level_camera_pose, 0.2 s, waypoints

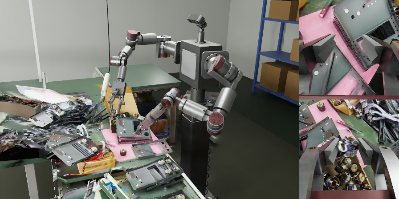R -224 726 1762, -16 80 -58, -97 -3 22, 37. L -75 777 1585, -47 71 52, 39 -36 85, 48. Camera 880, 0 34 94, 100 0 0
R444681690484580442403497522037 L481694646453571552539464585048

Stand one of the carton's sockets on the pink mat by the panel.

R445680689484579441402494518000 L480692649452567556535456583050
